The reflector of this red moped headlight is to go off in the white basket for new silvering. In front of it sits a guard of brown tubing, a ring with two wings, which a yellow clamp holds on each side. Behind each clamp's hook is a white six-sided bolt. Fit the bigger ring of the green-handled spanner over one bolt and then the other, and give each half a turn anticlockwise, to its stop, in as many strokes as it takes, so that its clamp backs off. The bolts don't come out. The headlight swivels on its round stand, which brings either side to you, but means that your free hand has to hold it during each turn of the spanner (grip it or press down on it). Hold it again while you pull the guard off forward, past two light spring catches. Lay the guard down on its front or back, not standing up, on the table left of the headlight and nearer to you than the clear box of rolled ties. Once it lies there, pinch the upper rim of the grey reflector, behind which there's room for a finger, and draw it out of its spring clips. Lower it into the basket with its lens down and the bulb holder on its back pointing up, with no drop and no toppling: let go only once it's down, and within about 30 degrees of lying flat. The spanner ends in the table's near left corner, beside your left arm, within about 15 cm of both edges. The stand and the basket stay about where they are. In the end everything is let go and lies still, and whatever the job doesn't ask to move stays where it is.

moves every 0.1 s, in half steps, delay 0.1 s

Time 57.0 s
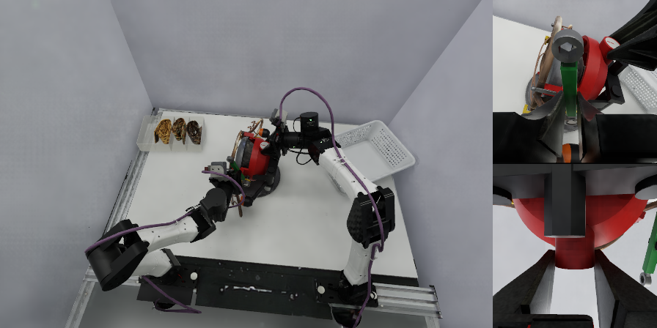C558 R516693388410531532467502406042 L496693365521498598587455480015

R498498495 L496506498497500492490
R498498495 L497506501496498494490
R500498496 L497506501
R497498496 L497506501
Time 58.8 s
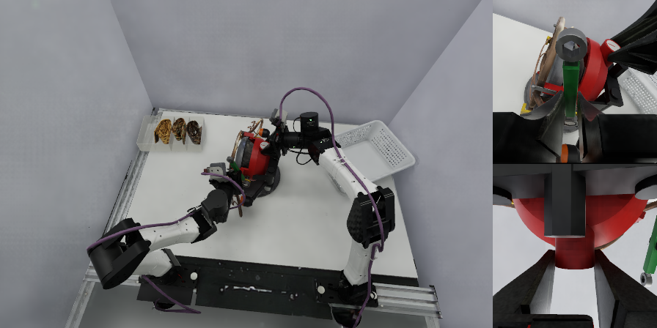C558 R516693388410531532467501406042 L496693365516498599588456484016

R498498495 L521494495507506535490
R498498495 L519494494505508530490
R497498496 L519494494504510527490
R499498497 L519494494504510527490
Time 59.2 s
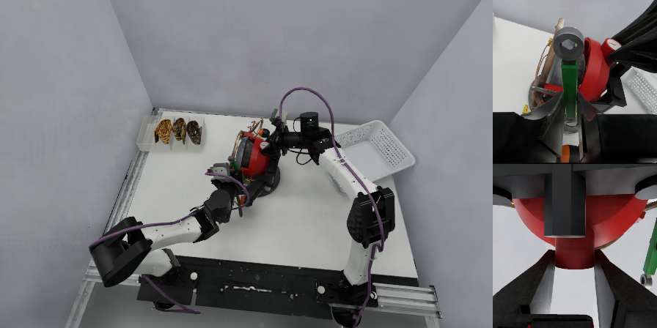C558 R516693388410531532467501406042 L497692365516498599590459485015

R497498496 L519494494504510527490
R498498495 L518496496505508525490
R497498496 L514496494504508522490
R499498497 L510496494504508518490
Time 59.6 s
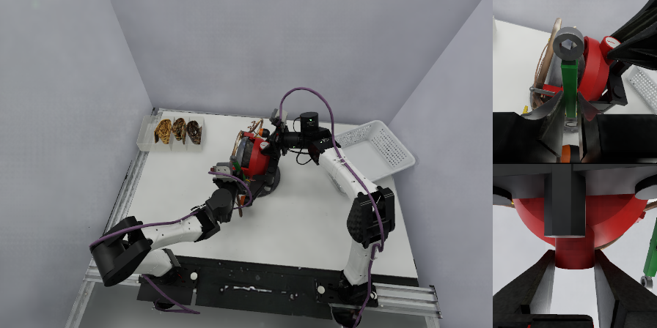C558 R516693388410531532467501406042 L498692365517499599592465484015

R498498495 L507498495503506513490
R497498496 L504500496503504508490
R497498496
R500498496
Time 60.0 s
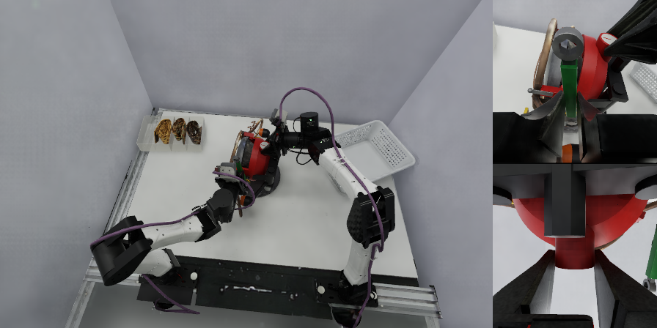C558 R516693388410531532467501406042 L499692364519498598594470481015

R499498497
R497498496
R497498496 L498500499
R497498496 L497500496
R499498497 L496500494
R499498497 L496500491
R500498496 L496502487
